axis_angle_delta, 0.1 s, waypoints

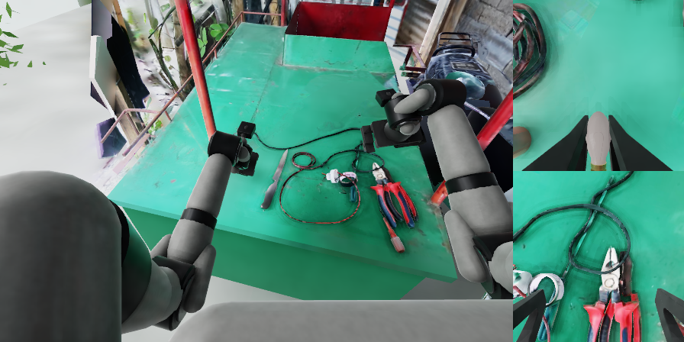R 588 -278 141, 49 -11 -87, 5 -99 15, 89. L 619 94 34, 57 -19 -80, -33 -94 -2, 16. Base. Camera 66 58 578, 70 0 -72, 0 -100 -1

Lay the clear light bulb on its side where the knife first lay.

right position: 0.0 0.0 0.0; rotation: 0.82 -0.31 0.47 0.1
left position: -0.1 -0.1 -1.1; gripper: 1.1
base: 0.0 0.0 -0.1
